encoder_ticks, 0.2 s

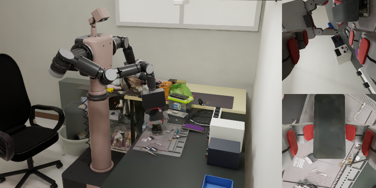R joints -36 115 -142 43 32 -82 116, 487 -87 40, 9 20 -98, 90 40 16, 45. L joints -90 -57 152 -105 -40 -7 136, 461 32 148, 49 -86 -14, 28 31 -91, 106. Camera 945 -1681 868, -32 88 -34, 94 34 0
1639,3352,436,2533,2413,1110,3369,45,1025,1401,3783,849,1590,1974,3595,106

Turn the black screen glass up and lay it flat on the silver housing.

1639,3353,437,2526,2415,1113,3370,33,1025,1401,3783,849,1590,1974,3595,106
